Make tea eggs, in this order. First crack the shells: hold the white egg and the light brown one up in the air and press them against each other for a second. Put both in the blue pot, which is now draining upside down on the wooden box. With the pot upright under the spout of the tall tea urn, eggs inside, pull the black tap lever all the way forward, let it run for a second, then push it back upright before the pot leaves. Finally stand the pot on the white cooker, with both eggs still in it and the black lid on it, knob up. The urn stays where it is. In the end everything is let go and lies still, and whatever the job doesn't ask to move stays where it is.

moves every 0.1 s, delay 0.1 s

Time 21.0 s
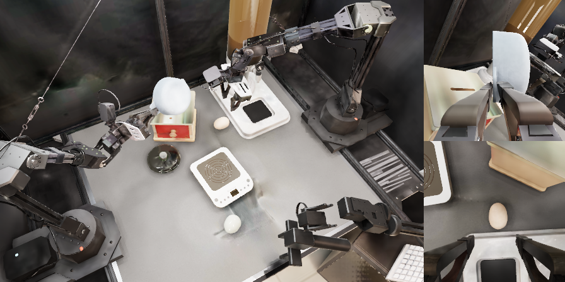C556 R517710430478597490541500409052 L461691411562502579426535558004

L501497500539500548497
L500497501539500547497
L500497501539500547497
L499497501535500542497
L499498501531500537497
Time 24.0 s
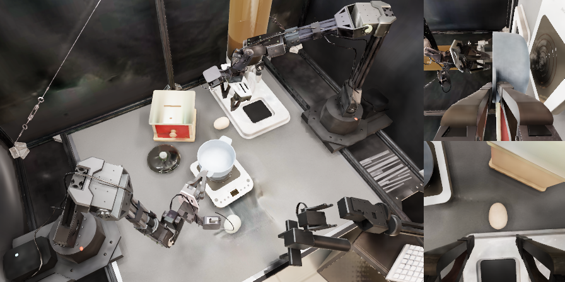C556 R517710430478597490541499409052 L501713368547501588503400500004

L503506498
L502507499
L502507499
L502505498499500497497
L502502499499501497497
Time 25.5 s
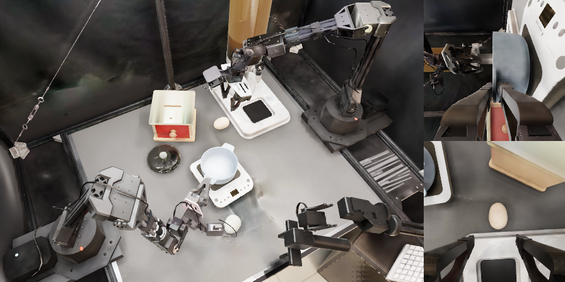C556 R517710430478597490541499409052 L503720366547501588502400500009

L500500500500500499515
hold
hold
hold
hold
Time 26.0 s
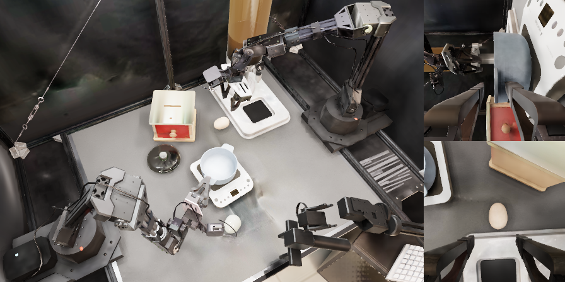C556 R517710430478597490541499409052 L503720366547501588502400500024

L497500496
L495499491
L492493484499501499529
L488487480497501499529
L489483484492503495517
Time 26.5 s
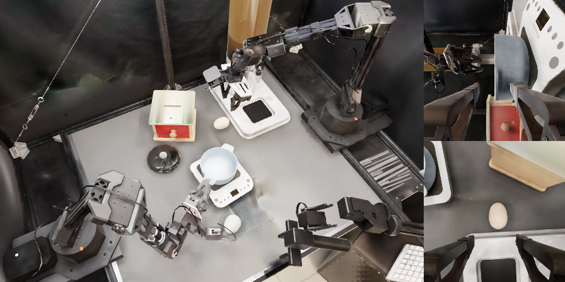C556 R517710430478597490541499409052 L501718361548501588500400502049

L491484489487505492500
L493488496484505490500
L495491498482506490500
L496493498481506489500
L496493499481506489500
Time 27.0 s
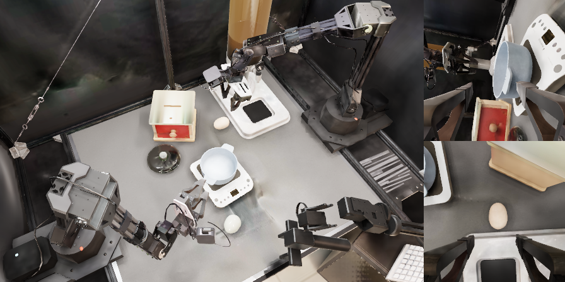C556 R517710430478597490541499409052 L500713356556514581486404526051

L495494501481505490500
L495494501481505490500
L495495500481504490500
L496496499481504489500
L498498499481503490500
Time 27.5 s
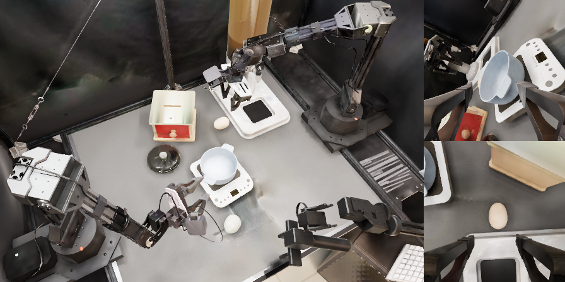C556 R517710430478597490541499409052 L500710355566525571472421554051

L499500498480503491500
L501502498479502493500
L503503497479503494500
L503505497480502494500
L503505496480502495500
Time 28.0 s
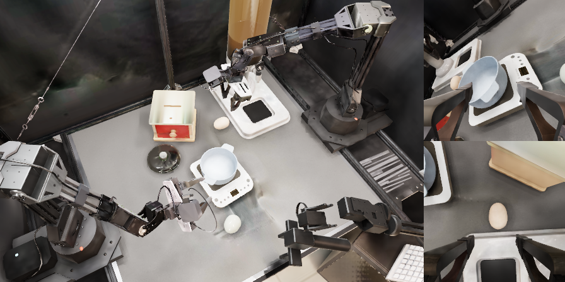C556 R517710430478597490541499409052 L501711353573536558465447577051

L504505495479502496500
L505504496479501496500
L506504496479501497500
L508502495479500497500
L509501495478500498500
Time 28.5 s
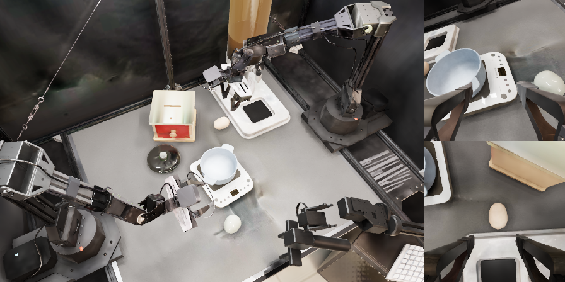C556 R517710430478597490541499409052 L503713350576549543463479590051

L509501495478500499500
L509501496479499501500
L509501495480499502500
L510501494479499504500
L510500495479499505500
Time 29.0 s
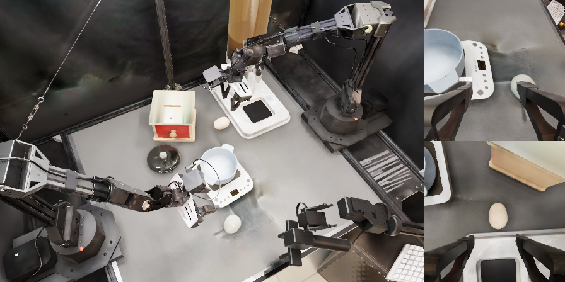C556 R517710430478597490541499409052 L507715346574562525460512591051

L510500495480498507500
L510502495481497508500
L510504494482496511500
L509505495484497514500
L509504496487498515500
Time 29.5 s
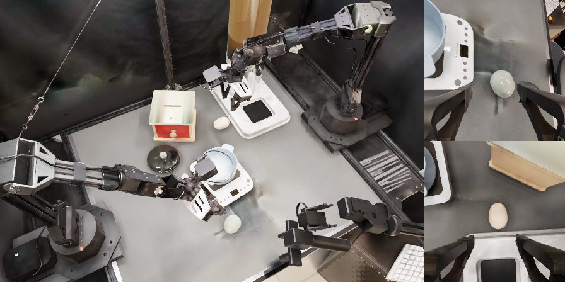C556 R517710430478597490541499409052 L511716342565576506451535579051

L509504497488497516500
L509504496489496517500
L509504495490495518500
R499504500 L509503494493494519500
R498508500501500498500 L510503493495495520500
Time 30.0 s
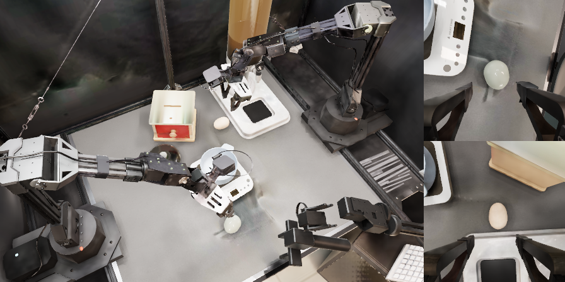C556 R517710430478597490541500409052 L514718340545589496435536567051

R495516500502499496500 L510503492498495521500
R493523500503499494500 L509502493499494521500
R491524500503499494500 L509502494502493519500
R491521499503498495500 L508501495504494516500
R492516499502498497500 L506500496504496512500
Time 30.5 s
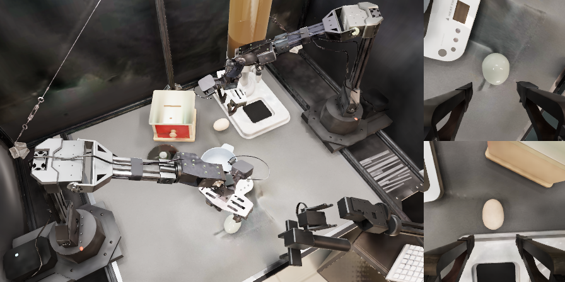C556 R516719431486599493542499409052 L517721336516599497419515556051

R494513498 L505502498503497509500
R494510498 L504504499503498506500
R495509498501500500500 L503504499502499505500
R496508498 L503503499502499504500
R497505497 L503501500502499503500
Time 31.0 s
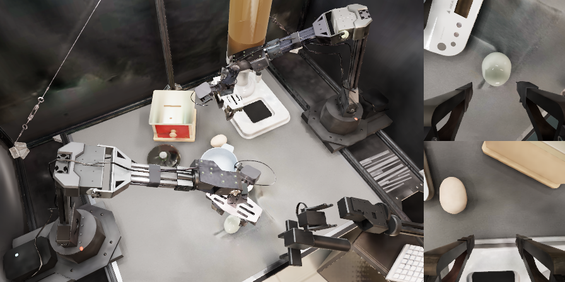C556 R515725431490599494542499409052 L518724335503600501414502551051

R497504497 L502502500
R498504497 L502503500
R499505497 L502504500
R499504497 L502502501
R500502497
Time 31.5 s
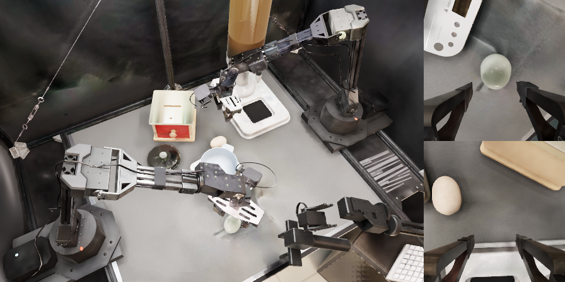C556 R514727431489599495542500409052 L519726335502600502413500550051

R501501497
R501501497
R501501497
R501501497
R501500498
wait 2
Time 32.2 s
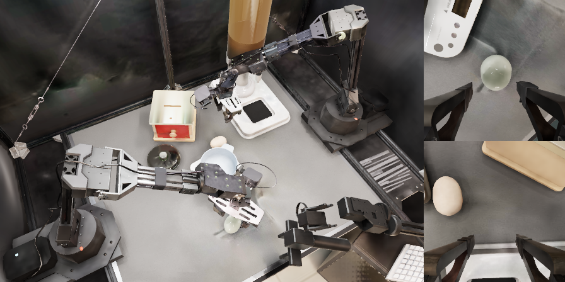C556 R514727430489599495542500409052 L519726335501600502414500550051

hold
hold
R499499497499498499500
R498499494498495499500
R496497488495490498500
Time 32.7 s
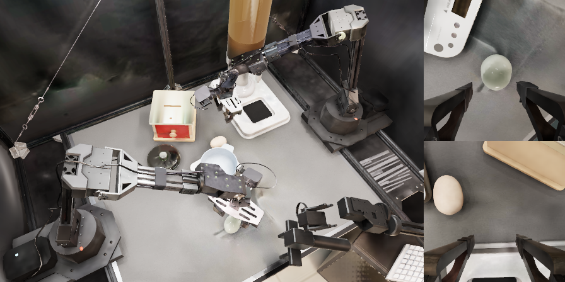C556 R514727430490599494543499410052 L519726335501600502414500551051

R493495482493486497500
R492494478491485497500
R490493476490484497500
R490494476491484497500
R492496478492486497500
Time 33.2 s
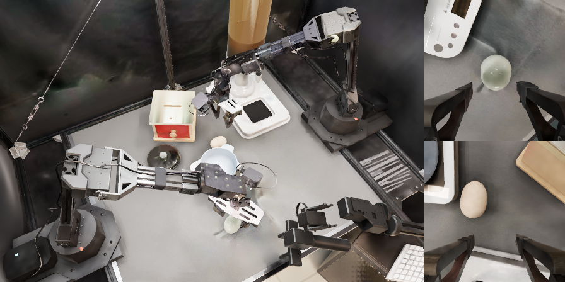C556 R513726422498598482561487422052 L519726335501600502414500551051

R493496483494490498500
R494499486496494499500
R494500489497496500500
R495501490498496501500
R495501491498496501500
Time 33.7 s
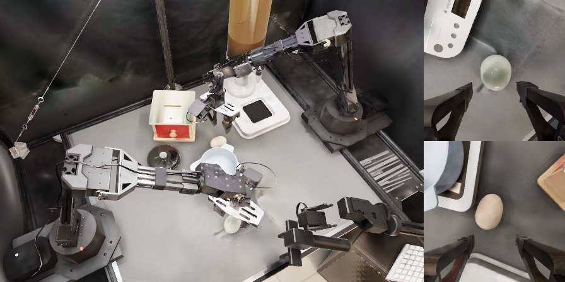C556 R512727416504597475569479431052 L519726335501600502414500551051

R495500493498497501500
R494500493
R495502493
R495501494
R495499496
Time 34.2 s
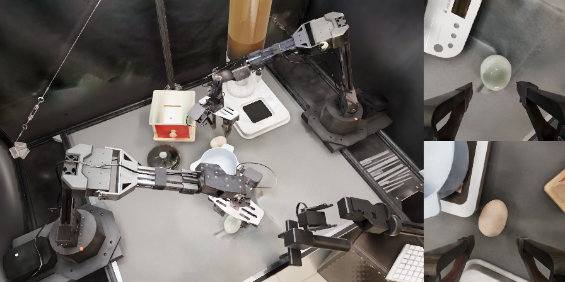C556 R511729413505596474571478433052 L519726335501600502414500551051

R496498498
R496497499
R496497499
R496497499
R497498499
R498498499
hold
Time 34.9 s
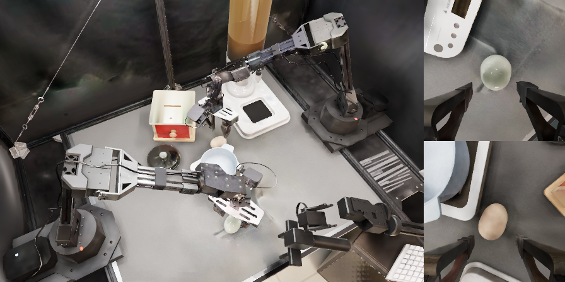C556 R510729412504596474571479433052 L519726335501600502414500551051

hold
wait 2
R500505499 L498506499
R500508498 L498511497
R500514496 L496521497
R501518495 L494531497
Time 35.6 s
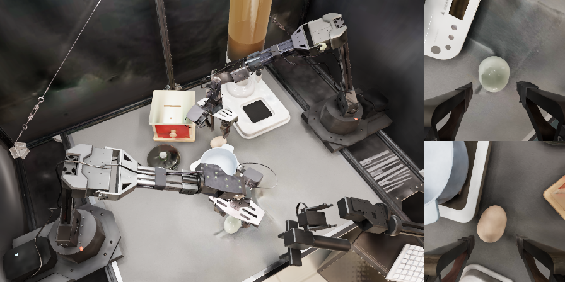C556 R509730412504596473571479433052 L520727335504600503414502551051

R503519494 L493534498500500503500
R504517496 L493534498500500504500
R505516497 L493528499500499504500
R505516497 L493523498500499504500
R505513497 L494517499500500503500
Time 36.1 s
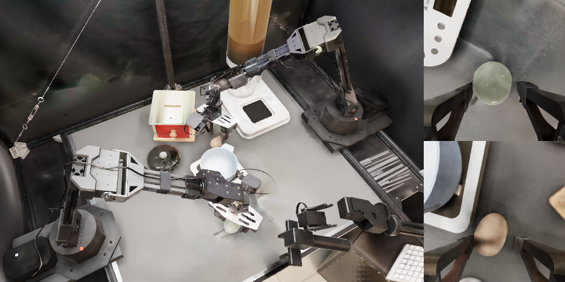C556 R509736410503596473572479433052 L520735335504600503414502551051

R505511498 L493514499500500503500
R505507499 L492512499500500504500
R505505500 L492511499500500504500
R505504500 L492511499500500504500
R505503500 L493511499500500503500
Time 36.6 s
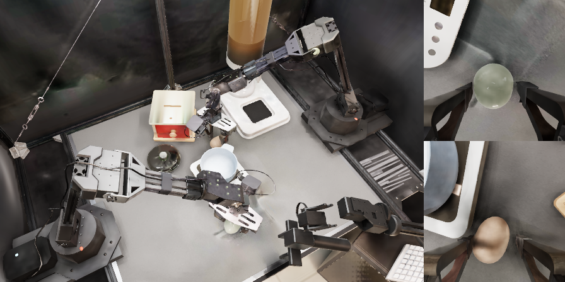C556 R509738409503596473572479433052 L520736334503600503414502551051

R504503500500500499471 L494509499500499502477
R505503500501500499471 L497505499500499501477
R504503500501500499483 L498503500500500501483
R503502500500500499484 L498503499500500501483
R502501500500500499484 L498503499500500501483
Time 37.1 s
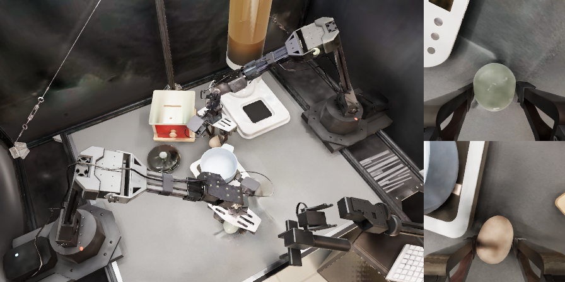C556 R509739409503596474572479433041 L519738334502600503414500551047

R502501500 L499502500
R502501500 L499502500
R502495502 L498496500
R502490504 L497489502
R500476507500502502490 L496473504502502498490
R498462509499503505490 L498456507504505495490
R497452508498506510490 L499446511507509490490
R500451507497509512490 L497446513510511487490
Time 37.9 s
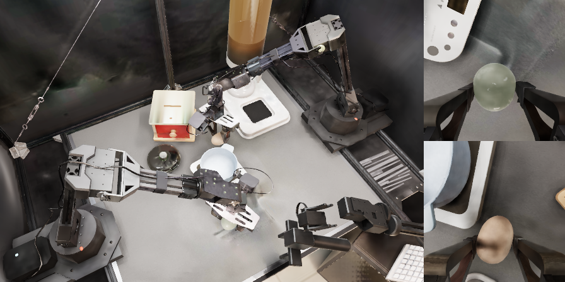C556 R512732410503596473572479433041 L517731336503600506416499554047

R503452502496510515490 L493453520511512486490
R504452498495511516490 L488458526512513485490
R505459491495511516490 L484466531511512486490
R506466486495510515490 L482470536511511486490
R504476486496507511490 L486478530508507490490
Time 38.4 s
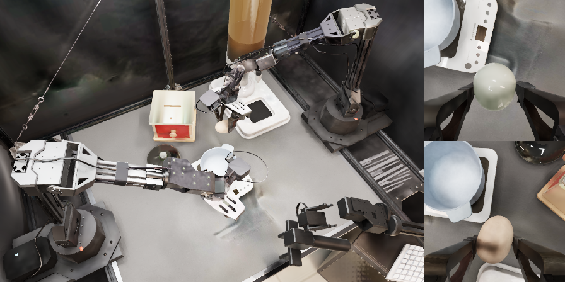C556 R515714408478593469564489424041 L511714345525595519430504571047

R505480480496507511490 L486480530508507490490
R506481476496508512490 L485479531509509489490
R505483478497506511490 L488481528508506491490
R503485475497506511490 L489484532508506490490
R501487473497508512490 L489486535509509489490
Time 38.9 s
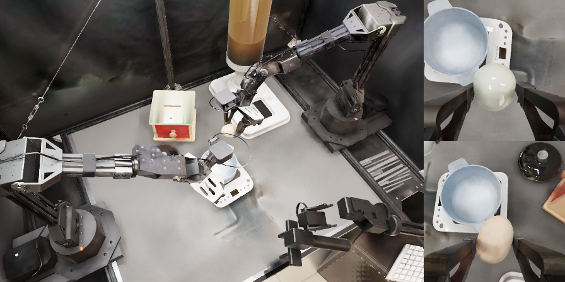C556 R519708399462587468557494418041 L505708356540588526440504580047

R499488477497506511490 L491488531508507490490
R497490477498505510490 L493491530507505491490
R494493481498506509490 L495493527506505492490
R494494480498505509490 L495493527505504492490
R495494485498503508490 L496494522504502493490
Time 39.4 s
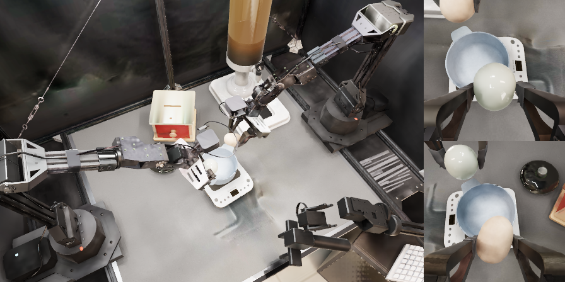C556 R519706388449580469550498413041 L502705368553580529451501587047

R491494489499502507490 L501494518503501494490
R488494492499503506490 L506495514503502495490
R487495492499502505490 L507496513502501496490
R489496494499501503490 L505498510
R489495495 L504498510
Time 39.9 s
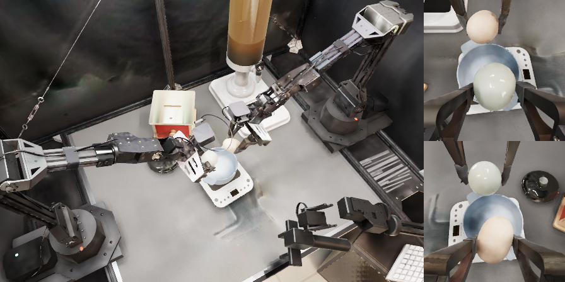C556 R518706384444577470548500412041 L503705372558576530454500589047

R487494495 L506497511
R486494493 L507495513
R486493492 L507495514
R487493493 L506495512
R490493496 L505495510
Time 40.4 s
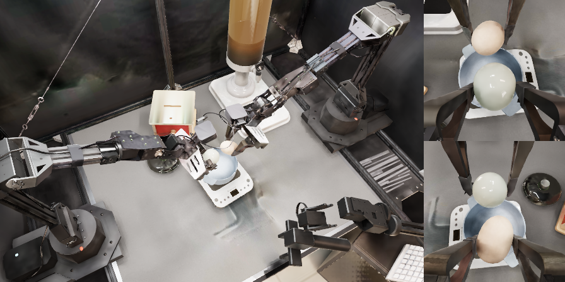C556 R516706382444577470548500412041 L504705375558576529454501589047

R491494498 L504495508
R492494498 L503495507
R492494498 L503495507
R492494499 L503495507
R494495499 L502496505
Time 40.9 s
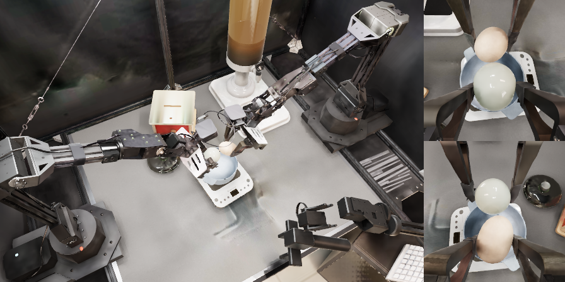C556 R515705382443576469547500412041 L505705376558576530454501589047

R496497500 L501498503
R497498500 L501498501
R497498500 L501498501
R498498501 L501498501
R498497500 L501498501
R498498500 L501498502
R498498500 L501498502
R499498500 L501498501
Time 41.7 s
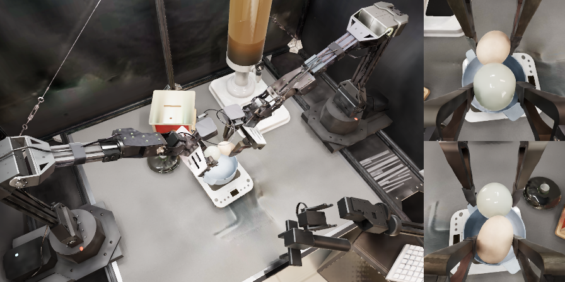C556 R514705382443576469547500412041 L504704376558576530453501588047

R499498500 L502498500
R499498500 L502498500
L502498500
R499498500 L502498500
R499498500 L502498500
